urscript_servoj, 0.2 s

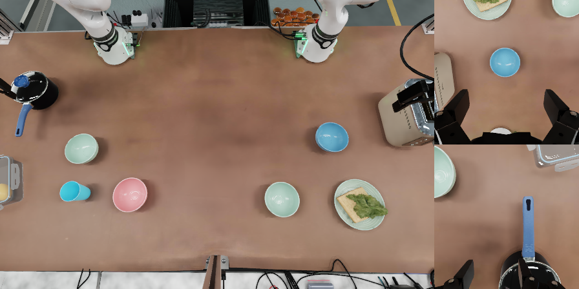R joints -15 -10 -18 -134 -3 123 -35, 402 -777 243, -1 2 -100, 9 -100 -2, 60. L joints -1 5 -4 -85 1 89 -7, 573 498 460, -2 1 -100, 3 -100 -1, 89. Camera 827 26 940, -32 -1 -95, 0 100 -1
servoj([-0.2579, -0.1718, -0.3079, -2.3319, -0.0519, 2.1396, -0.6141]) # right
rq_move(83) # right
servoj([-0.0177, 0.0813, -0.0617, -1.4907, 0.0171, 1.5522, -0.1194]) # left
rq_move(1) # left

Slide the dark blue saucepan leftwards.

servoj([-0.2827, -0.1279, -0.3524, -2.3652, -0.0600, 2.2337, -0.7037]) # right
